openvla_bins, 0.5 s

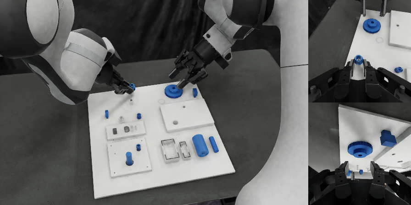R 77 -77 978, -70 67 24, 42 66 -62, 47. L -90 -51 964, 56 35 75, 42 66 -62, 19. Camera 720, 0 -69 -73

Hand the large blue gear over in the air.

128 128 128 128 128 128 142 128 128 128 128 128 128 0
